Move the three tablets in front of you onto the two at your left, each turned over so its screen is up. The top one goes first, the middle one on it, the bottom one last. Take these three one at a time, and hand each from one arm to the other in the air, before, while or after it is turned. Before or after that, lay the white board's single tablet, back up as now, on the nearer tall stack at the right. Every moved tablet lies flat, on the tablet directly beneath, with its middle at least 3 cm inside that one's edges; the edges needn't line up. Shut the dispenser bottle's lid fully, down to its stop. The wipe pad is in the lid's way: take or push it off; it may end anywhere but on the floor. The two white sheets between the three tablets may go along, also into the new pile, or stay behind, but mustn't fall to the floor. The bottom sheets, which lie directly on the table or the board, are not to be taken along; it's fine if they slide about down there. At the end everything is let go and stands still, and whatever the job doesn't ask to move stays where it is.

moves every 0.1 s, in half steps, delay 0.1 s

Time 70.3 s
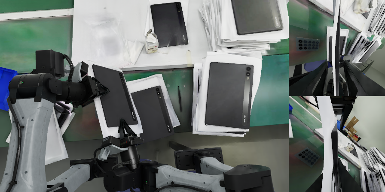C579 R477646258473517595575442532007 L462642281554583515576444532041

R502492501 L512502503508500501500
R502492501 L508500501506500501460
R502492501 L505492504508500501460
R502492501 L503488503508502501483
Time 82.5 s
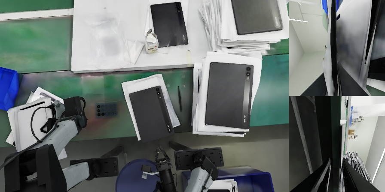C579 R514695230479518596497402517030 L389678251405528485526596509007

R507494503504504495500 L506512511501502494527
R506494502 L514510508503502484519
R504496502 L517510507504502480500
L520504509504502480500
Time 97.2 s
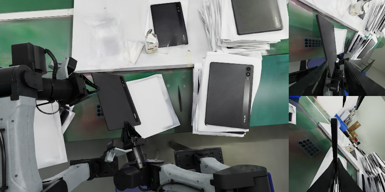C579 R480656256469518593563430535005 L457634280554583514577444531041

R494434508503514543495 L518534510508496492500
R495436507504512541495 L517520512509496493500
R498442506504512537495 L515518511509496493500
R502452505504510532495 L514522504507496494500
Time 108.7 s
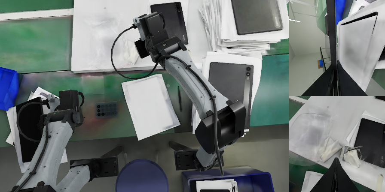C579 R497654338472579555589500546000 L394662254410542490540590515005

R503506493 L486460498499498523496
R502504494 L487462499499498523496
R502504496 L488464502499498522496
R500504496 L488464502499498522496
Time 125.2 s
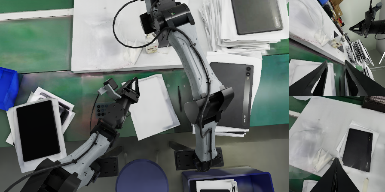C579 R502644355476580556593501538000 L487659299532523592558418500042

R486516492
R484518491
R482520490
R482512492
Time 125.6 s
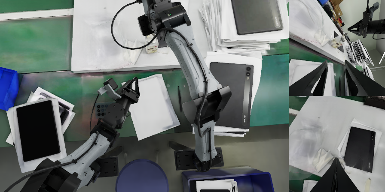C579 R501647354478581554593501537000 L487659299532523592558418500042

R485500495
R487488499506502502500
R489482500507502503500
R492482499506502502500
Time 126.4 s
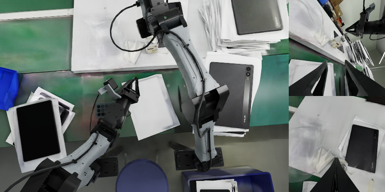C579 R500649354478582553593501537000 L487659299532523592558418500042

R493484497
R493484497
R493484497
R494482498
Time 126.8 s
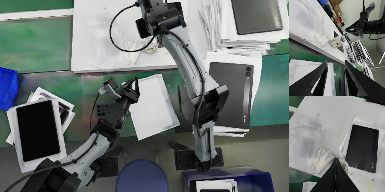C579 R500650354478582554593500537000 L487659299532523592558418500042

R494482498
R494482498
R494484498
R494482498
R494484498
R494482498
R494484498
R494482498
R494482498
R494482498
R494484498
R494482498
R494484498
R497484497
R497484497
R497484497
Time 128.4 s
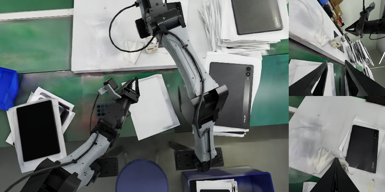C579 R499650354478581554593500537000 L487659299532523592558418500042

R497484497
R497482497
R518480503
R536476511
R557478505504502502500
R569478497504504502500
R575482482506504502500
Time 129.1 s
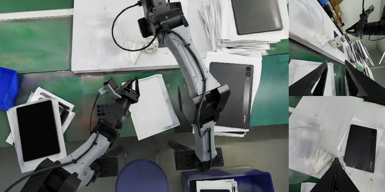C579 R504651355480582554594500535000 L487659299532523592558418500042

R568476473507504503500
R542470479509500504500
R531468485513500506500
R525476487513500506500
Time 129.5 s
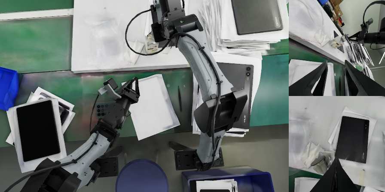C579 R515652350483582554595500530000 L487659299532523592558418500042

R528486481509500504500
R523488488509500504500
R513488495510498502500
R507490494510498502500
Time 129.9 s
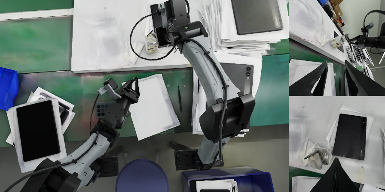C579 R519654347484583554596500528000 L487659299532523592558418500042

R504488495510498502500
R502488496508498501500
R500486500510498502500
R499486502509498504500
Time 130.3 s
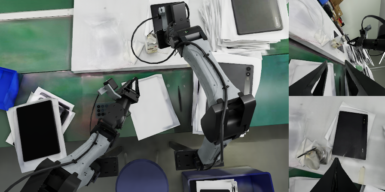C579 R519657346484582554596500528000 L487659299532523592558418500042

R500488500507498503500
R500482500507498503500
R500480500507498503500
R501480498506498502500
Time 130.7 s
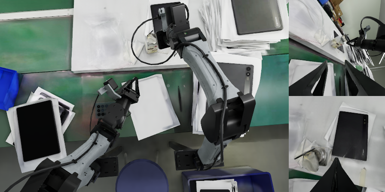C579 R519658347483582555596500528000 L487659299532523592558418500042

R501480498506498502500
R501478498506498502500
R501478498506498502500
R501478498506498502500
R501478498506498502500
R502478496506498502500
R502480496
R501484498
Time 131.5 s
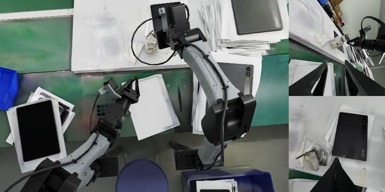C579 R519657347483581556596500528000 L487659299532523592558418500042

R500492500
hold
hold
hold
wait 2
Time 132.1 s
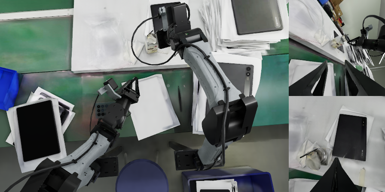C579 R519656347483580557596501529000 L487659299532523592558418500042

R503496499
R503496499
R503496499
hold
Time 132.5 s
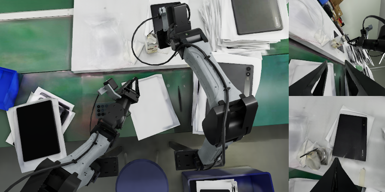C579 R519656347482580557596501529000 L487659299532523592558418500042

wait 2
R500496500
R501496498
R501496498
R501494498
R501496498
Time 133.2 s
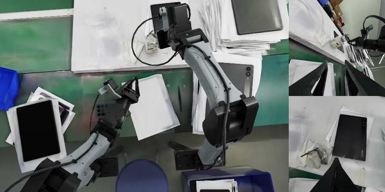C579 R519655347482580557596501529000 L487659299532523592558418500042

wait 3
R491500496498498499500
R480500491498494499500
R470500489498492499500
R464500487498492499500
R457500484498490499500
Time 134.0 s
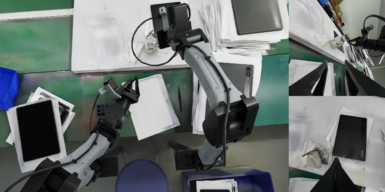C579 R518655346481580557595500530000 L487659299532523592558418500042

R453500482498490499500
R466500488498492499500
R472500488498494499500
R476500490
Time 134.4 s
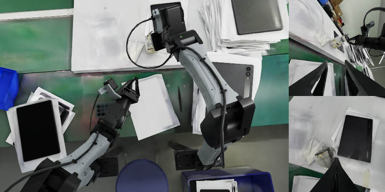C579 R513655345479580556594501534000 L487659299532523592558418500042

R474500489498494499500
R476500490
R476500490
R476500490498496499500
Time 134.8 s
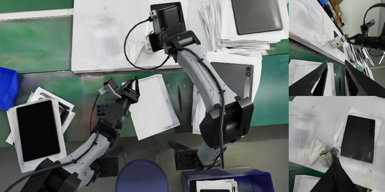C579 R511655344478580556593501536000 L487659299532523592558418500042

R474500489498494499500
R474500489
R480500491
R485500494
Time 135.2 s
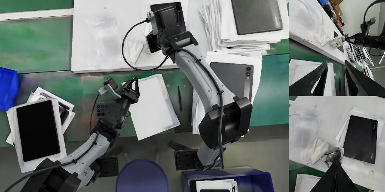C579 R508655343477580556593501537000 L487659299532523592558418500042

R489500495
R491500496
R491500496
R494498499
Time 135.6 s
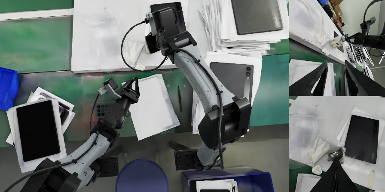C579 R507655342477580555592501538000 L487659299532523592558418500042

R497498501
hold
hold
R500480500
R502462496
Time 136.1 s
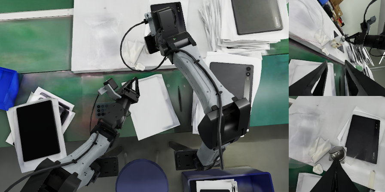C579 R507655342477580555592501539000 L487659299532523592558418500042

R503446499
R503442499
R499448508500504500500
R493460517
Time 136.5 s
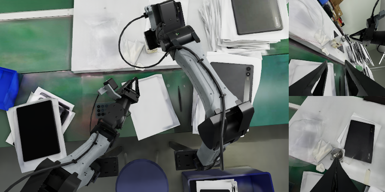C579 R506646343476579557592500539000 L487659299532523592558418500042

R485490530494504498500
R477524538489504495500
R478558530483504493500
R484574521482506492500
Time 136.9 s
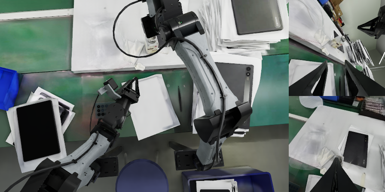C579 R502635349474575561592500539000 L487659299532523592558418500042

R489568515483506493500
R491552520489506495500
R494546519491506496500
R498550514491506496500
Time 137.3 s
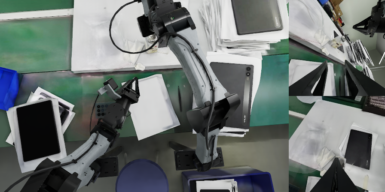C579 R500638350475577558592501539000 L487659299532523592558418500042

R498558510491504496500
R498562510491504496500
R497566512491504496500
R496564514493504497500
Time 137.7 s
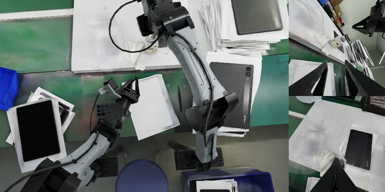C579 R500639351475578558592501539000 L487659300532523592558418500042

R496560514493504497500
R494558513493504497500
R497554512493504497500
R497552512494504498500
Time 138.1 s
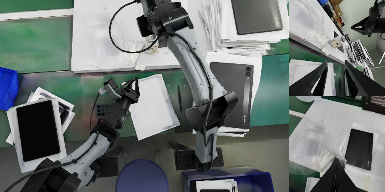C579 R500641351475578557592501539000 L487659300532523592558418500042

R497552512494504498500
R497552512493504497500
R498546510494504498500
R497544512494504498500
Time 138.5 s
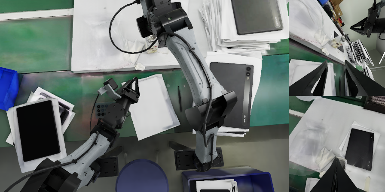C579 R500642351475578557592501539000 L487659300532523592558418500042

R497544512494504498500
R498544510494504498500
R498544510494504498500
R497544512494504498500
R497544512494504498500
R500544511494504498500
R498544510494504498500
R497544512494504498500
R498544510494504498500
R500544511494504498500
R499544513494504498500
R497544512494504498500
R498544510494504498500
R498544510494504498500
R497544512494504498500
R497544512494504498500
R499544513494504498500
R504552506494504498500
R509562500494504498500
R516568494494504498500
R519546491
R519510495507504503500
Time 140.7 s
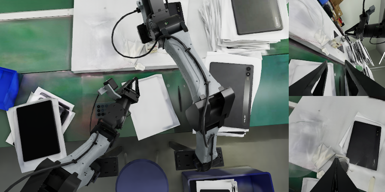C579 R501653349478583552592500539000 L487659300532523592558418500042

R518494499511504505500
R512490503509504504500
R516498503507504503500
R519504502506504502500
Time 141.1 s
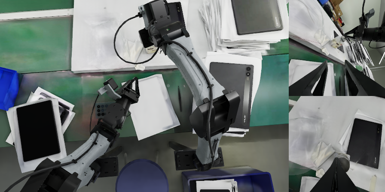C579 R502653347477581554592501539000 L487659300532523592558418500042

R521508496
R523506497
R524508495
R525512493
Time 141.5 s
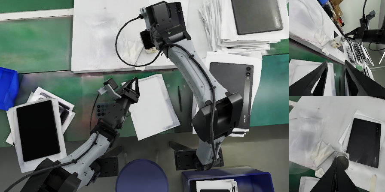C579 R503654345477580555592501538000 L487659300532523592558418500042

R521512496
R518510499
R514508504
R514506504
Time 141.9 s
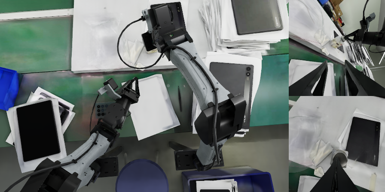C579 R504655344477580555593501538000 L487659300532523592558418500042

R514506504
R514506504
R514506504
R514506504
R512506503
R506504501
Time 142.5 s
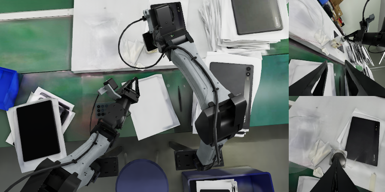C579 R506655345478580555593501537000 L487659300532523592558418500042

hold
hold
hold
R501506498
R501512498
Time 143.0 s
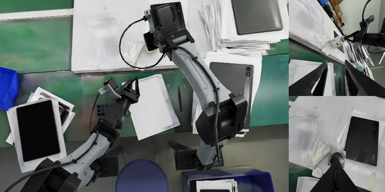C579 R506655345478580556593501537000 L487659300532523592558418500042

R501518498
R501524498
R502528496
R502534496
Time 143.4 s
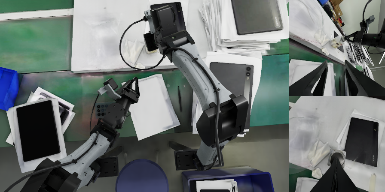C579 R506655345477579557593500537000 L487659300532523592558418500042

R502534494494500498500
R502534494493500497500
R503534493491500496500
R503534493491500496500
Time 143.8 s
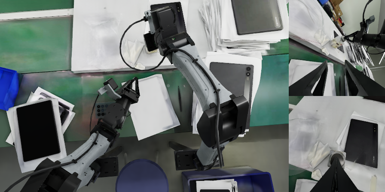C579 R506655345476577559593500537000 L487659300532523592558418500042

R503534493491500496500
R503534493491500496500
R503534493491500496500
R503534493491500496500
R503534493491500496500
R504532491491500496500
R504532491491500496500
R504508491491500496500
R504484491489500495500
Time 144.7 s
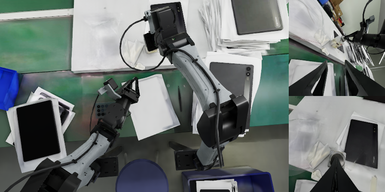C579 R506655346476577559593500537000 L487659300532523592558418500042

R513464490489500495500
R519444497491502496500
R545446502490504498500
R568458503488506497500
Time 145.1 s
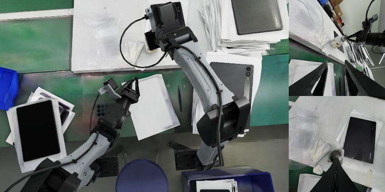C579 R508651344478581555593500536000 L487659300532523592558418500042

R585488500482508497500
R589508497476510494500
R570512495479506498500
R563518495477506497500
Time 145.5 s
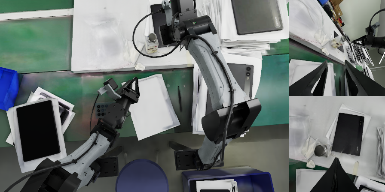C579 R523649344484586549595500530000 L487659300532523592558418500042

R561524494476508496500
R555520500479508498500
R557532499477510497500
R559540495473510497500
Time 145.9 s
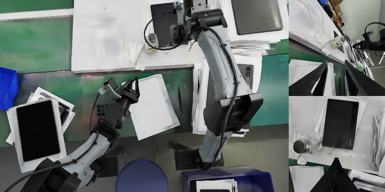C579 R535654344490592537597501523000 L487659300532523592558418500042

R547534496477508497500
R545540496476510496500
R540542493476510496500
R529530497482508497500
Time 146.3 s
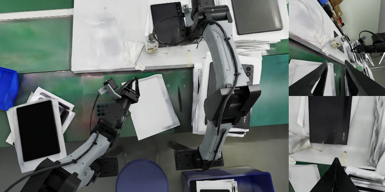C579 R543662343494597525598502517000 L487659300532523592558418500042

R523534497486508496500
R518530495488508497500
R513528499491508496500
R510526502493506497500
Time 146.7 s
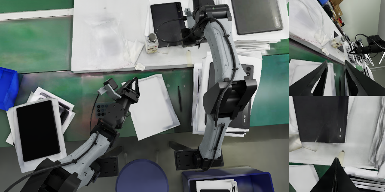C579 R546667342495598519599502515000 L487659300532523592558418500042

R511524505493508497500
R508518506494508498500
R508512506496508498500
R508512506496508498500
